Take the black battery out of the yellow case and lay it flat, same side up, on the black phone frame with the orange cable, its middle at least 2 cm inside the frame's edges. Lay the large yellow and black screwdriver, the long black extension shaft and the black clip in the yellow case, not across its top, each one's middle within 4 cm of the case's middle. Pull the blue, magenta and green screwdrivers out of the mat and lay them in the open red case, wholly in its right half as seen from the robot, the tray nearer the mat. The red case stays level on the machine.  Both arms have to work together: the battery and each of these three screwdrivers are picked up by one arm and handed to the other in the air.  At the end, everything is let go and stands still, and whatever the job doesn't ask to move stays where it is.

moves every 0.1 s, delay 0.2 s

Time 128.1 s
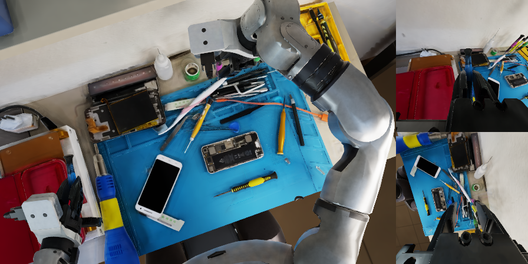C580 R510673311465593491485504599036e553631279 L448681263502549587599485506012e445659179

R502503509501502496500 L486505496495495500490
R502504508501502496500 L487504496495495500490
R502502508501502497500 L488504496495495499490
R503501507501502497500 L489503496496496499490
R503500506502502497500 L490502497497497500490
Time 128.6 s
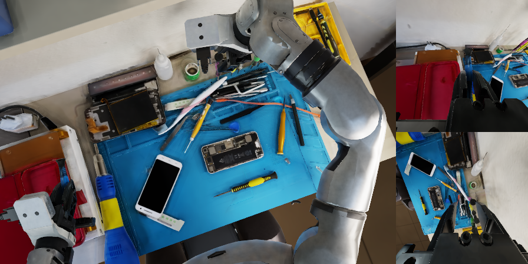C580 R510675314469595493488503599036e550629280 L444683262498555583598484513012e444657180

R503500506502502497500 L490502498498497501490
R502500506502501497500 L491502498497497500490
R502500506502501497500 L490503497497496500490
R503499506502501497500 L491502497497497500490
R503499505502501498500 L491502498497497500490
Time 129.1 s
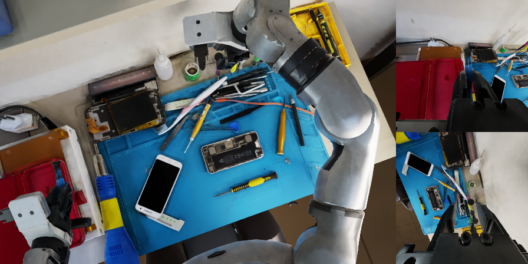C580 R509675315470595494489503599036e548630280 L442685261496559581597483517012e443656180

R502499505 L491501498497497500490
R502500505501501498500e494494500 L491501498498497500490
R503500505501501497500e494494500 L493500499
R502500504 L492500499499497501490
R503501504 L492501498498497501490
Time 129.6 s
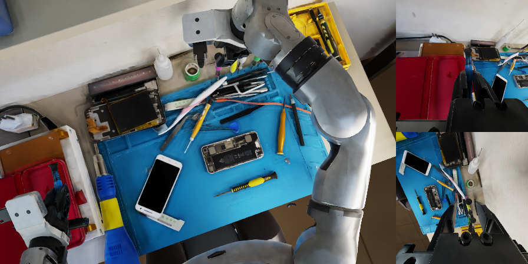C580 R509675316472596495490502599036e546630280 L441686260495561579596482519012e443655180

R502500505501501498500 L491501498497497501490
R502500505501502498500 L492502498497498500490
R502500505501502497500 L492502498497497500490
R503500505502502497500 L491501498498497500490
R504500505502501497500 L492501498498498500490
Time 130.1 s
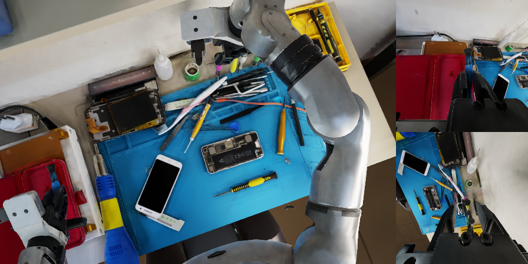C580 R509676318472596495490502600036e544629280 L439687259494563577596483522012e443655181

R504499504502501498500 L493500498
R504499504 L495499499
R503499503 L495498499
R503499503 L495498500
R503499503 L495498500
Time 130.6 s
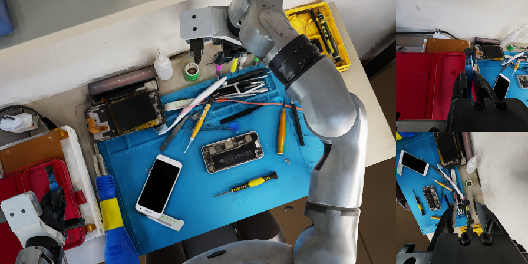C580 R509676318473596496491502600036e543629281 L438687259494565576596482523012e442655181

R502499502 L496499500
L498499500
hold
hold
hold
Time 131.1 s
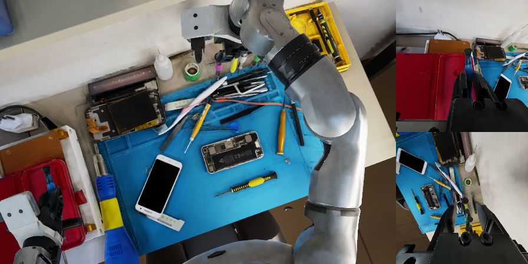C580 R510676319474597497492501600036e543629280 L437687259492565576595483524012e442654181

hold
R500504499 L500503500498499500490
R500508499 L501507500496498499490
R500513498 L502510501496498498490
R500515498 L502511501496498498490
R499515498 L501511501497499499490
R499515499 L501511501
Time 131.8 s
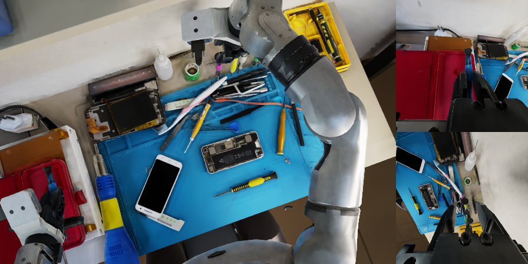C580 R510679319475597498491500600036e544630281 L437689259492568573595483527012e441654182

R498513499 L500509501
R497510498 L499507501
R498508499 L499505501
R498508498 L499505501
R498505498 L499503501
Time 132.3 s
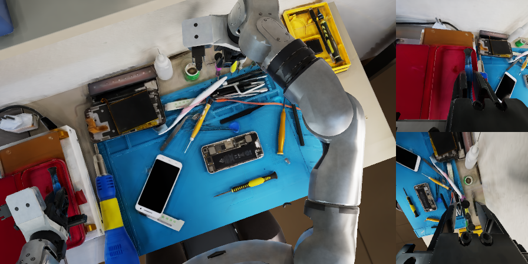C580 R510684319476597498492500600036e544633281 L438693258492570571595483527012e441654183

R497503498
R497501498499499501471 L499500501501500500514
R498501498499500501471 L500499501501500500507
R499501498499500501483
R499501499499500501492
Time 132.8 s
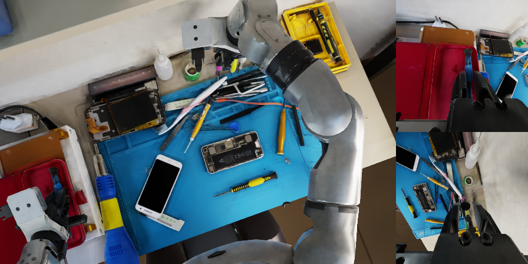C580 R510686319476597498491500600020e544634281 L438694259492570571595483527016e441655183

R499501499499500501492
R499501499499500501492
hold
R499497499 L500495501
R500493499 L500490501
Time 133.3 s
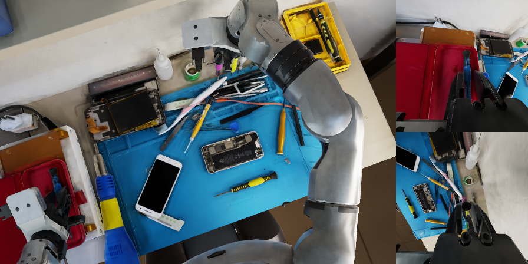C580 R510686319475597497491500600015e544634281 L438694259492570571595483527019e441655183

R500489499 L500486500
R499485499 L502484499
R499482499 L503483500501501499500
R500486499 L505483501502503500500
R501487498 L508485502505505501500
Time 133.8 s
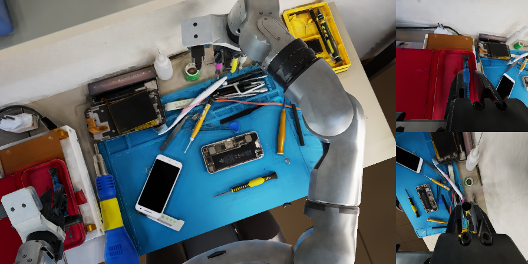C580 R510683318474597497491501600015e544632281 L437689259491569572595483527019e441653183

R502486498 L511487503508507502500
R503487495 L513489503510509503500
R503488493 L513490503510509504500
R503491491 L513490503510510504500
R503492490 L514490504511510504500
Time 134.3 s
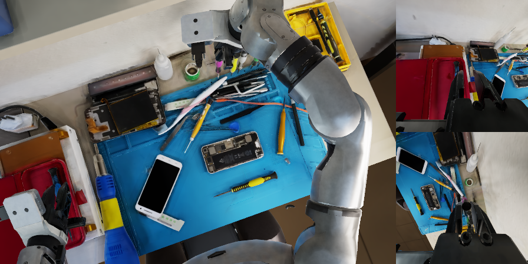C580 R510677317474597497491501600015e545629280 L441683260497561579597483517019e442655181

R503492490 L513490504511510504500
R501491489 L514491504511510505500
R500492489 L515493504511510504500
R501492489500499501490 L516493504511510504500
R500493488500499502490 L517494503510509504500
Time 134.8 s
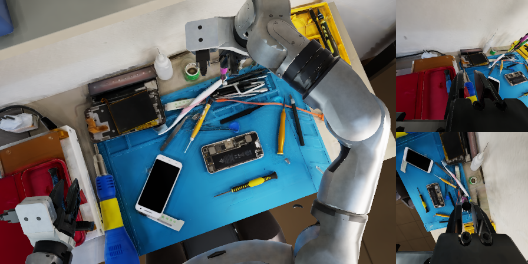C580 R512674313475597496491502600015e550626279 L447679262505547588599487501019e446660178

R499493488500498503490 L518495503510509504500
R497493488500498504490 L519496502510509503500
R496493488499497505490 L519497502510510503500
R494493488499496506490 L520498502509510503500
R494494488499496506490 L520498502509509503500
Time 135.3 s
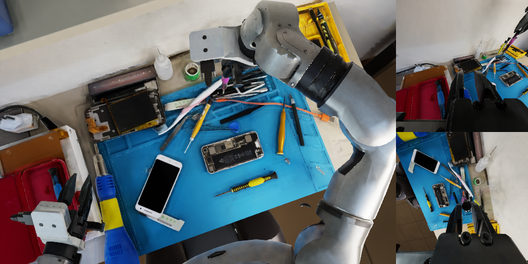C580 R512672308472596495490503599015e554625277 L453676264514533593599494487019e450665177

R493496488499496507490 L520499501508509503500
R493497487498495507490 L521499501508509502500e505503498
R492497487498495508490 L521500500508509502500
R491496488498494508490 L521502500508508502500
R491496488498494509490 L521502500508508502500
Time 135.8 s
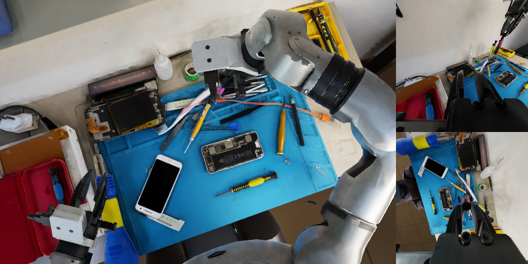C580 R511671302464593490484505599015e558625276 L461674265524521595597502475019e454669177

R491496488499494509490 L521503500507508502500
R491496488499495509490 L521502500507508501522
R490496488498495509490 L521503499507508501522
R490496488498494509490 L522503499507508501513e502504502
R491495488498494510490 L522503499507508502500e502504502
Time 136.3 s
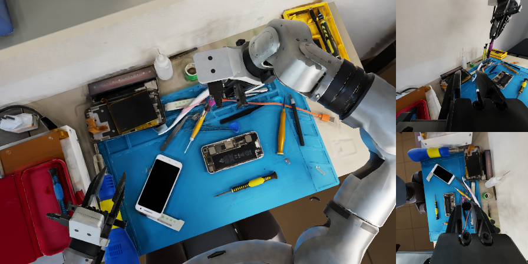C580 R508670297454587484477506597015e562626275 L468675266533511594594509466033e456672177

R491495488499494510490 L522502499507508502500
R491495488498495509490 L521502499507507501500
R491495488498495509490 L522502499507507501500
R491496488498495509490 L522502499507508501500
R492496488499494509490 L522501501507508501500
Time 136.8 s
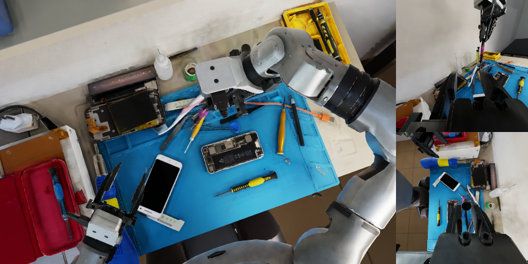C580 R505670292445580476469507595015e565628274 L475676267541502591590518459040e458675179

R492495488499494509490 L521501501506508500500
R494495492499496507490 L516501500504506500500
R494496492499497506490 L515501500503505500500
R494496492499497506490 L515500502504505500500
R494497492499496506490 L515499503504505499500
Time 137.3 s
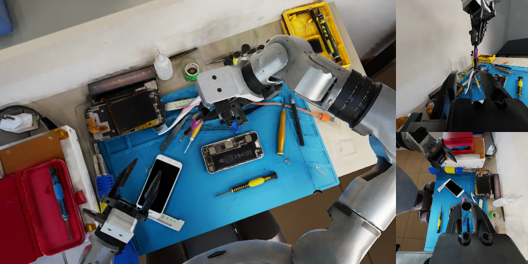C580 R503669288439573470462506592015e566630273 L481676268549495587585525454040e459679182

R495496493499496506490 L514500502503505499500
R495496493499497506490 L513500502503505499500
R495496493499497506490 L512499502503505500500
R496496494499498505490 L512499502503505500500
R497497496500498504490 L510499500501503499500
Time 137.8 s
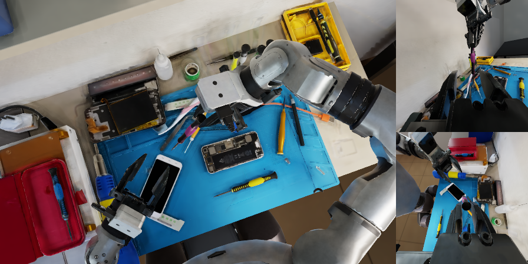C580 R501669285435568466458506591015e567631273 L485676270553491584582529451039e460681186

R497497496500498503490 L509499500501503498500
R497497496500498503490 L508499501501503499500
R497497496500498503490 L509499502502503499500
R497498496499498503490 L509499501501503499500
R497497496499499503490 L509499500501503499500
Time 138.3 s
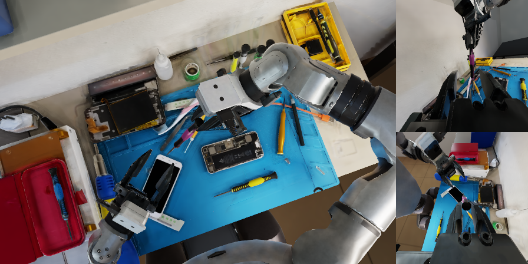C580 R500668283433565464456505590015e568632273 L487675272555489583581532450040e460683188

R497497496499499503490 L508498500501503499500
R497497496500499503490 L508499501501503499500
R498498496500498503490 L508498501501503498500
R498497497500498503490 L508499501501503498500
R498497497499498503490 L508498500501503499500
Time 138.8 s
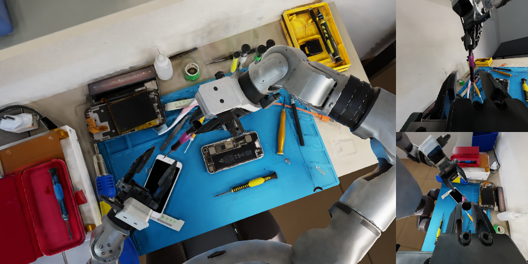C580 R499668282432562462455505589015e568633273 L488675273557488581580533449040e460684190

R497497497499498503490 L509498501501503499500
R497498496499499503490 L509498501501504499500
R497497496500499504490 L508499501501503499500
R498497497500499503490 L507500500501503499500
R499497498 L507499499
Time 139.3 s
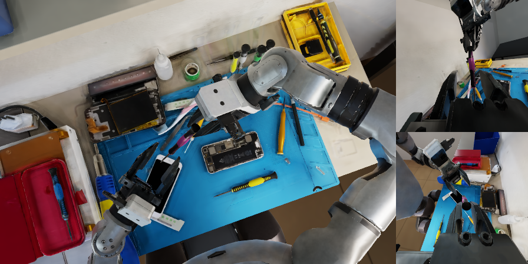C580 R498668281431560460453504588015e568634273 L490675275559487580578535448040e460685192

R499498499 L506498498
R499498498 L506498498
R499498499 L505498498
R499498499 L505498498
L504498498
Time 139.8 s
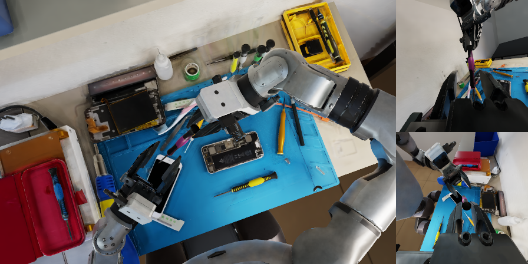C580 R498668280430559460452503588015e568634273 L490675275559486579578535448040e460685193

L503498499
L502498499
hold
hold
hold
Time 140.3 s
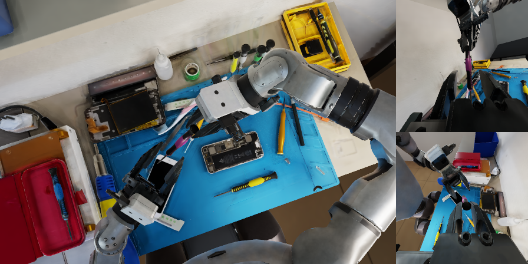C580 R498667280429558460452503588015e568634273 L491675275560486578577535447040e460685193

hold
L502499502500499499500
L504499504499498498500
L506499505
L506501505499498500500
L506501505
L505501505500498500500
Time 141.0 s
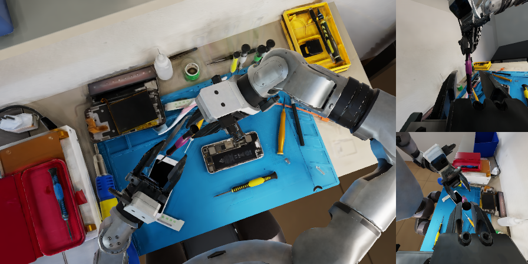C580 R498667280429558460452503588015e568634273 L493674276559484579579532448040e461686194

L504501503
L503501503
L503501504
L504501505
L504501505
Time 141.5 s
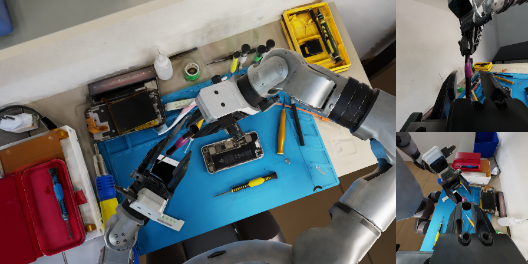C580 R498667280429558460452503588015e568634273 L494674277557483580580532449040e463687195

L504502505
L503502505
L503502505
L503502505499499501500
L503502505
